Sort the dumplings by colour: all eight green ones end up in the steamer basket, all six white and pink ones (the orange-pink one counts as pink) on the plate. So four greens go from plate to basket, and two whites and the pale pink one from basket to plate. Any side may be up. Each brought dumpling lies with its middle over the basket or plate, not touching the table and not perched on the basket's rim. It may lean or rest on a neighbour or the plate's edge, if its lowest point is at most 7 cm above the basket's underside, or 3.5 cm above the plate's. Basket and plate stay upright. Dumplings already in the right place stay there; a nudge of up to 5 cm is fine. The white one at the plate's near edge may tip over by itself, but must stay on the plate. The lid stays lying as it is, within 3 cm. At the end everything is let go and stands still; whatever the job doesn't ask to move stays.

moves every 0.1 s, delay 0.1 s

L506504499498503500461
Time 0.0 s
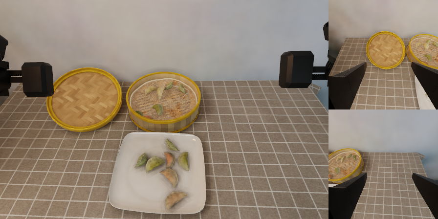C546 R573568341499562578600502500086 L424573341499565576600501500086

L511508498496505500461
L525518495491512501476
L535525492488516502500
L543531491485520503509
L545532490484521504500
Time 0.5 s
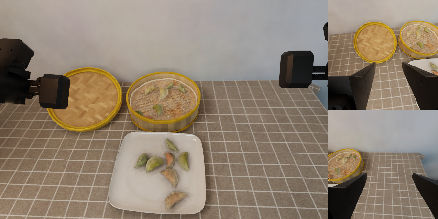C546 R573568341499562578600502500086 L435581339510575565598501483048

L546533489484522505500
L546532489485521506500
L546533489486521508500
L546532490486522509500
L545532490487522510500
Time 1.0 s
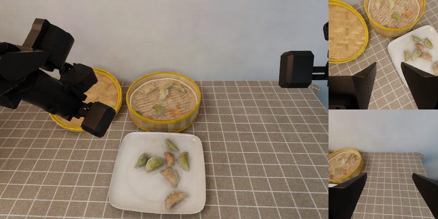C546 R573568341499562578600502500086 L458598333521591536585501447046

L545532489487522510500
L545531489488521511500
L545531490489521512500
L540529491491519512500
L536526492493518512500
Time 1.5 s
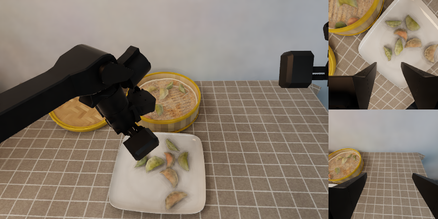C546 R573568341499562578600502500086 L480614327511599509560500420046

L525517495496513508500
L516511496497508505500
L506505499499503502500
L503501500
hold
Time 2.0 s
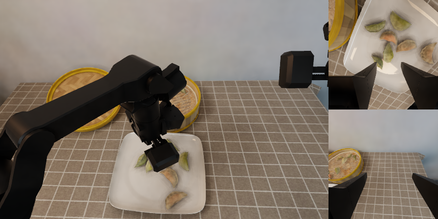C546 R573568341499562578600502500086 L490621324502600501545500411046

hold
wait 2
L500506500500501500500
L500512500500503499500
L500523499500505499500
L501530499501506498500
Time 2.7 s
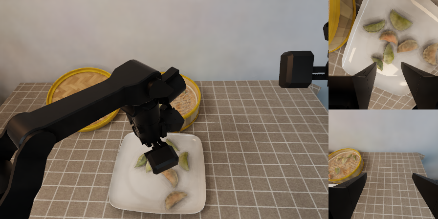C546 R573568341499562578600502500086 L489624325502600502543501410046

L501530499500503499500
L501525500
L501518501
L501516501
L500510500
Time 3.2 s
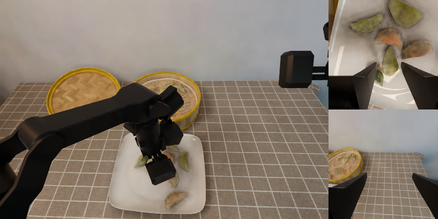C546 R573568341499562578600502500086 L489636324503600502539500408046

L500507500
L500503500500500500492
L500501499500500500492
L500501499500500500485
L500500500500500499485
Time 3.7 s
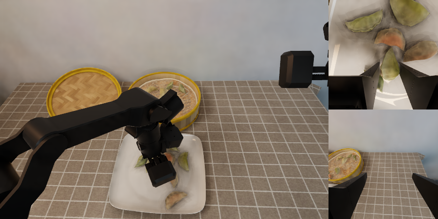C546 R573568341499562578600502500086 L489639324503600502539500408033

L500500500500500500485
L500500499500500500485
L500492499500500500485
L500485500500500500492
L500469500500500500492
